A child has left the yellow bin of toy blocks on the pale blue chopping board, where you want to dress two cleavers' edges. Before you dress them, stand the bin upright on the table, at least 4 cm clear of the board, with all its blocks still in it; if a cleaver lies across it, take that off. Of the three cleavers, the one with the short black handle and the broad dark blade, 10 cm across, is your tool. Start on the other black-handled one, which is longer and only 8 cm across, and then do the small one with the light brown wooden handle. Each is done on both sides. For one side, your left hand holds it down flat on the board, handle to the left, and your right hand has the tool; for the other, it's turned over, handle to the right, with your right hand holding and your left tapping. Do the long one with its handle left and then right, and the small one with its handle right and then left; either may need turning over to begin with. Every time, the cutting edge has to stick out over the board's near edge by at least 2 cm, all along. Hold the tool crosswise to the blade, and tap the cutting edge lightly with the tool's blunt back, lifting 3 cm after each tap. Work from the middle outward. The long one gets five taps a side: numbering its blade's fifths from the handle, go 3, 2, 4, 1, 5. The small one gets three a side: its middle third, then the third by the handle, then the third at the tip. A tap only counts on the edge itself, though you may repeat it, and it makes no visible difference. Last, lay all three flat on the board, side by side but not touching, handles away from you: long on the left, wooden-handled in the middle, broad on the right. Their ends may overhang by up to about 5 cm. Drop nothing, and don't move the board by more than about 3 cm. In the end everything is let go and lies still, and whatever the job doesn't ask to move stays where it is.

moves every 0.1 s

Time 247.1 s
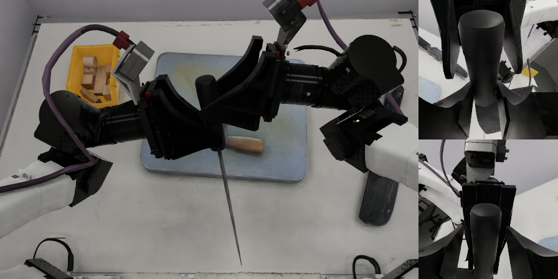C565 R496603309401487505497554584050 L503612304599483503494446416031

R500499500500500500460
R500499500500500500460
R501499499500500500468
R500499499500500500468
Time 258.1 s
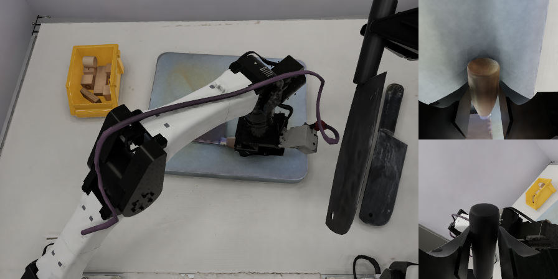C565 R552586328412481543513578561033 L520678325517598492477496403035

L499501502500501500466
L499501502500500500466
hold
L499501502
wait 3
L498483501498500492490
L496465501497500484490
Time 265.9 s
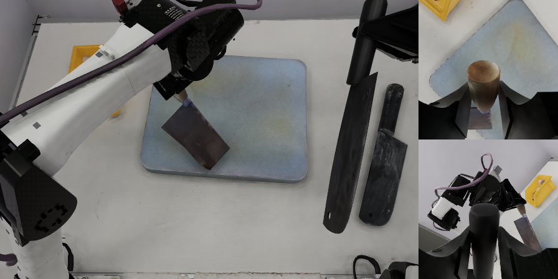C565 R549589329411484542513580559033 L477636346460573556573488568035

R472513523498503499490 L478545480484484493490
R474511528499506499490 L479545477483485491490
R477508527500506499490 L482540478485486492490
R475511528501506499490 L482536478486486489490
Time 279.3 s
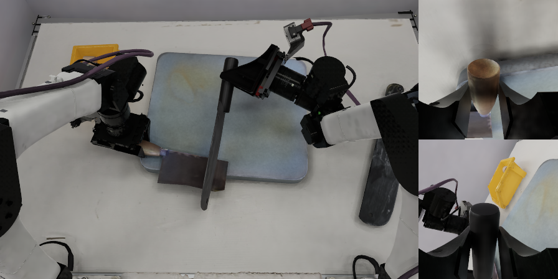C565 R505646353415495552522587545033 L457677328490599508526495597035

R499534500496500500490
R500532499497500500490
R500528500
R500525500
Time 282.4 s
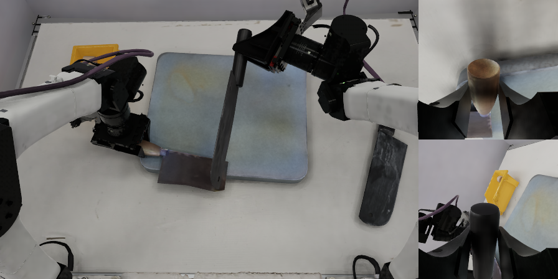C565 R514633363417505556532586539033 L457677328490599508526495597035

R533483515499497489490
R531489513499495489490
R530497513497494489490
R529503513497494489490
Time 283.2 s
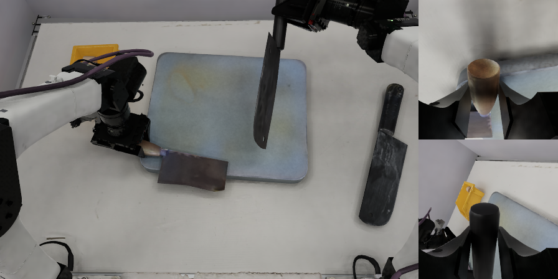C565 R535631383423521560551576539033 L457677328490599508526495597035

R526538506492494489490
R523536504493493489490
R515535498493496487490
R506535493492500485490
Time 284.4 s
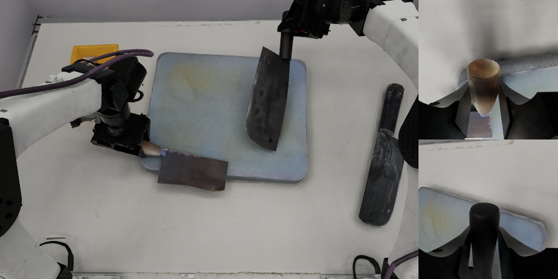C565 R542652390459565564588546510033 L457677328490599508526495597035

R512545486485503470490
R513545482485502470490
R514545476483501471490
R515545473483500471490
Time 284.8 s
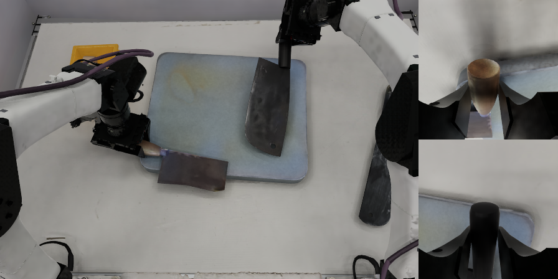C565 R543662389480579558597525500033 L457677328490599508526495597035

R514543469482499473490
R514540467482499476490
R513531469484498481490
R513526471486497485490
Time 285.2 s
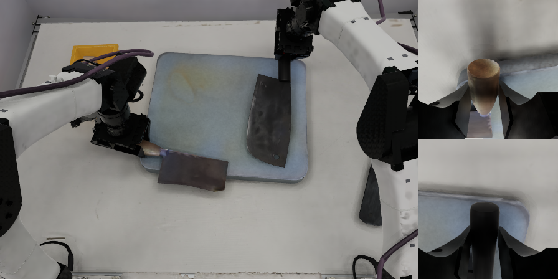C565 R544671385496587549600507495033 L457677328490599508526495597035

R512521472487496487490
R511518474488496489490
R509518474488496490490
R507516476489495492490
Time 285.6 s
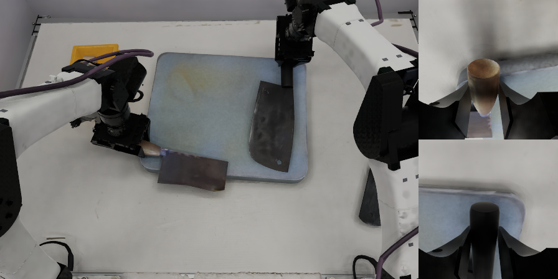C565 R546673382502589546600501494033 L457677328490599508526495597035

R506515476489495492490
R506514476489495492490
R507515474488495492490
R507515475488495492490
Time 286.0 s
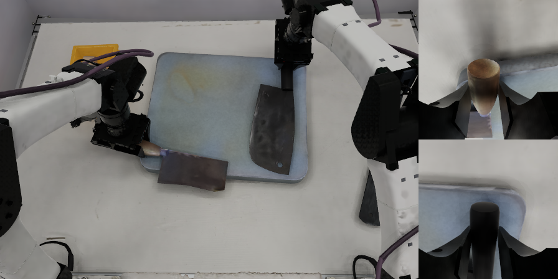C565 R546675380504590543600499494033 L457677328490599508526495597035

R507514475488495493490
R507513475488495494490
R507511477489495494490
R506510478489495494490
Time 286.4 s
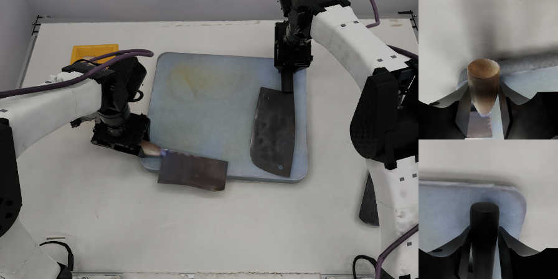C565 R546676379505591541600498494033 L457677328490599508526495597035

R506509479490495494490
R506509479490495495490
R506508479491495495490
R506508479491495495490
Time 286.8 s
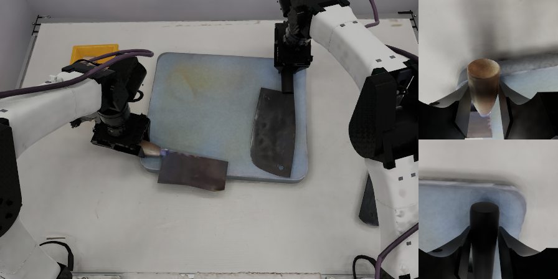C565 R546677379505591540600497494033 L457677328490599508526495597035

R506508479491495495490
R505507481492496496490
R505507484493497497490
R504506488495499498490
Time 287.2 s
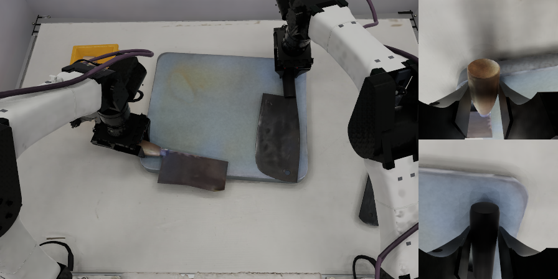C565 R547678376506593535600494498033 L457677328490599508526495597035

R504504492496500498490
R502502496
R502501497
R502501497
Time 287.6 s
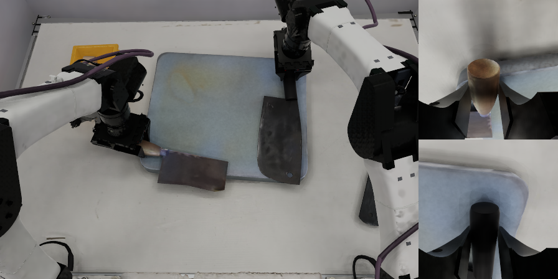C565 R547678374507594534600492499033 L457677328490599508526495597035

R501501498
hold
hold
hold
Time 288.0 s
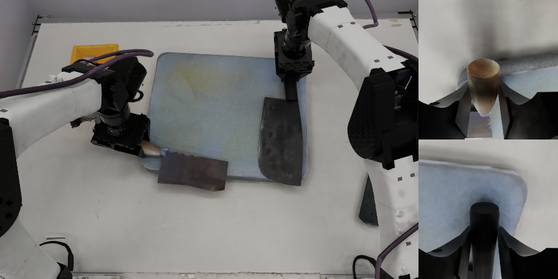C565 R548678374508594533600492499033 L457677328490599508526495597035

hold
hold
R499500502
R499500503
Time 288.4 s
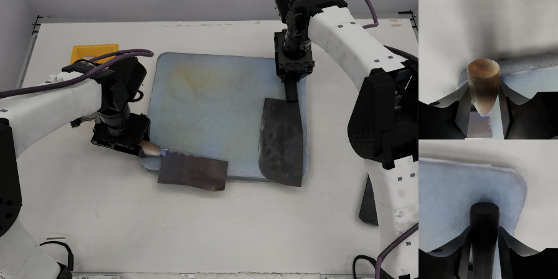C565 R548678373508594532600492499033 L457677328490599508526495597035

R499500503
R499500503
R499500503
R499500503
R499500503502500501525
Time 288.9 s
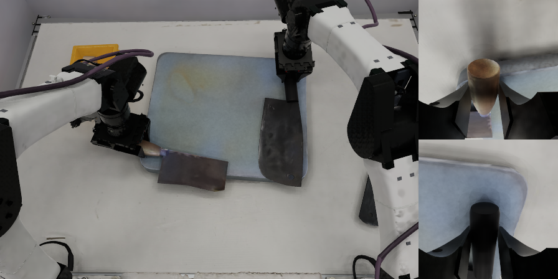C565 R548678373508594532600492499033 L457677328490599508526495597035

R499500503502500501525
R499500503501500501523
R498501502
R498501502
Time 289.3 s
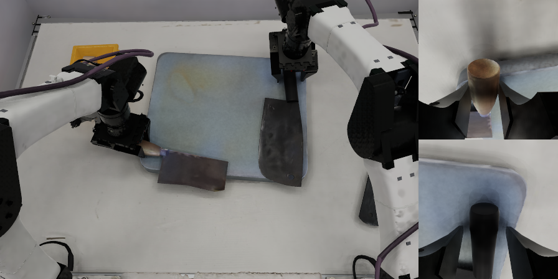C565 R548678374508594532600492499057 L457677328490599508526495597035

R498501501
R498501501
R497487495 L503489510502505506490
R497473489 L507477521504510512490
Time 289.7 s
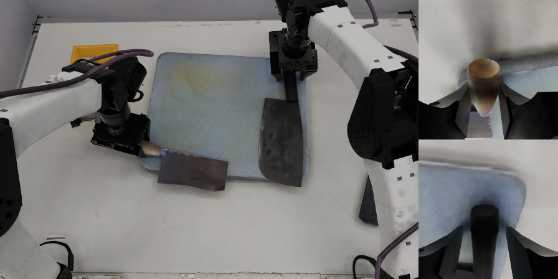C565 R548678374508594533600492499057 L457677328488599508527496596035

R505465484502502503500 L512473535506516514490
R513457479504504504500 L517471544507522512490
R513458482505504505500 L513477534506518507490
R520461486509506506500 L512481530504517506490
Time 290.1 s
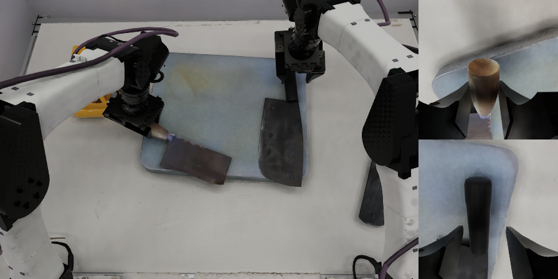C565 R549672368507594532600493498057 L461673338479597515541495591035

R530471490511509507500 L513483527504518506490
R537484484508510507500 L517482530505519505490
R540484485510510507500 L521483530506520505490
R537482489513509508500 L521483530506520504490
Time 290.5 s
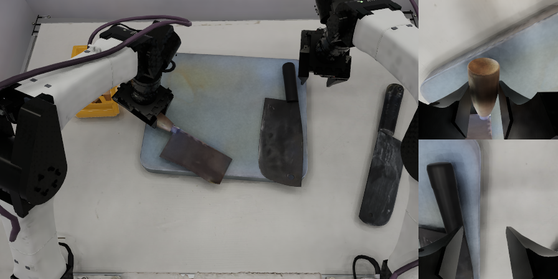C565 R559667363506593537599498488057 L465672345477595519555496584035

R537482487513508507500 L522482531507520504490
R525483493511505506500 L517484524506516503490
R526485494511505505500 L517484524506515503490
R528490490511504505500 L520483525507516503490
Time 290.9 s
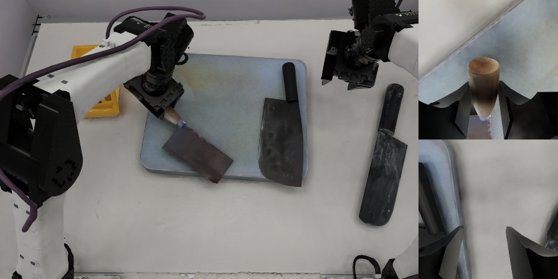C565 R571664358505589546598505479057 L470672351477594525568497573035

R534494481510505505500 L525483529508519503490
R530492486509504503500 L521483524507516502490
R530490489511503503500 L523483524508516502490
R529492488512502502500 L525483525508517501490
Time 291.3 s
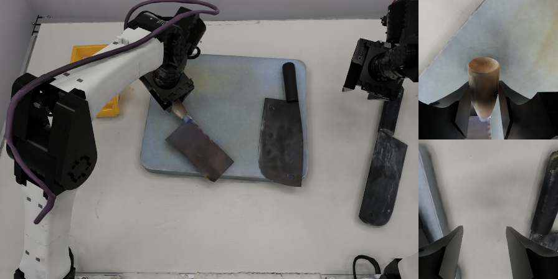C565 R581663352506586551595511471057 L476671355479593530577498563035

R533498480512503502500 L530483527509519501490
R527496485510502501500 L526484523508516501490
R528496488512502501500 L528484522508516500490
R528498489513502501500 L531485522508517500490
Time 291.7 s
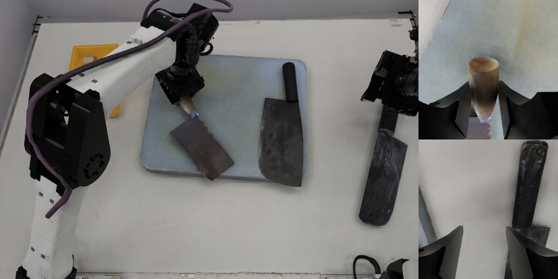C565 R591664346508582557593515466057 L482672359481592534586498552035

R533505481513503501500 L535484524509519499490
R528502486511503500500 L530484521508516499490
R524507493513502499500 L534484519509517498490
R521514498514501499500 L538484519509519498490
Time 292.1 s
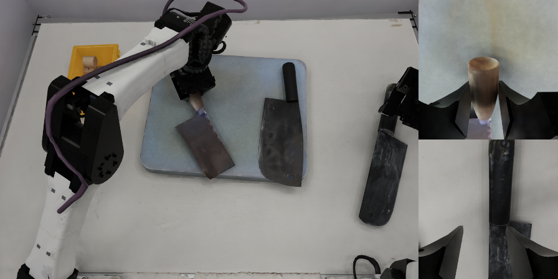C565 R600668340511577563590519461057 L488672362485591538592499539035

R521521496513502499500 L540483520509520497490
R517513498510501499500 L549484519510524497490
R510500506509499498500 L556485517510526496490
R502495510507497498500 L548485514509522495490
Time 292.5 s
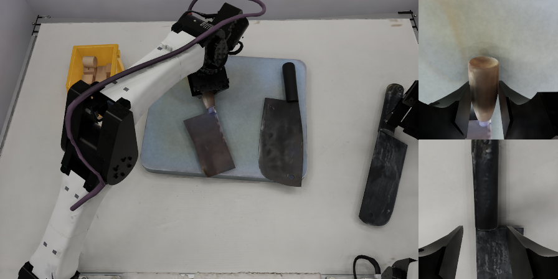C565 R605673338514573567588522458057 L496673364489590542597500524035

R499498505505496498500 L552485511509523494490
R499500502503497499500 L552485510509523494490
R498502500501497499500 L549482512509521493490
R498503498 L548484510510519493490
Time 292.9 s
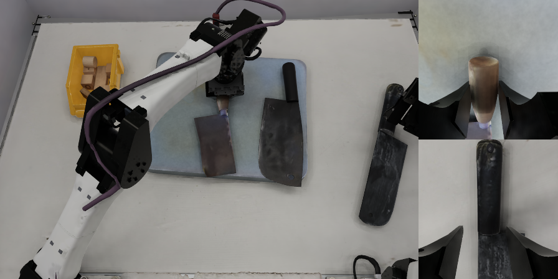C565 R605671340513570570589522461057 L507676363498589545600501503035

R499502498 L544486507509517492490
R499502498 L540486507509515492490
L537488506508513492490
L533491506507511492490
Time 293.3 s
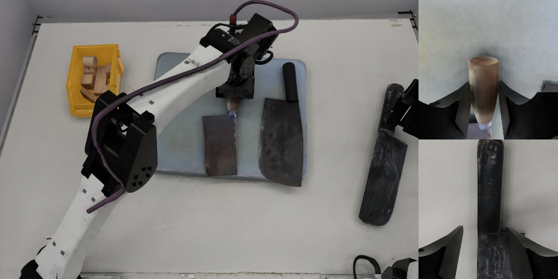C565 R605672339513570570590522462057 L514676362504588548600500491035

L530492505507509492490
L528492505506508493490
L526494505505507493490
L525497503504506493490
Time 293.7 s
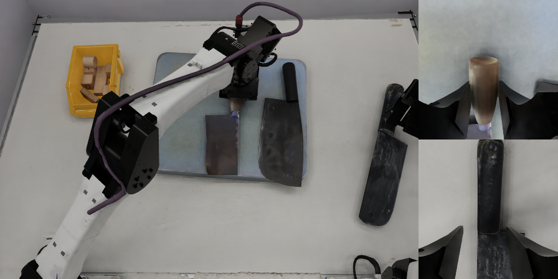C565 R605672339513570570590522462057 L516676363506587549599500488035

L524498503504506493490
L522499503503505493490
L522500502503505493490
L520500502503504493490
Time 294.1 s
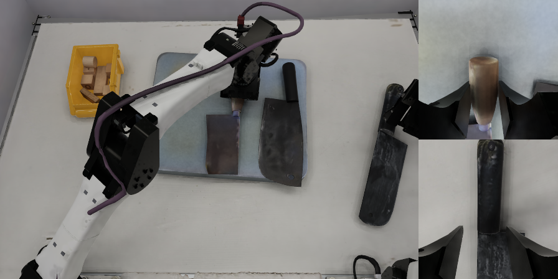C565 R605672339513570570590522462057 L517676363507587550599500486035

L520500502503504493490
L520500501502504494490
L519500501502504494490
L519500501502504494490
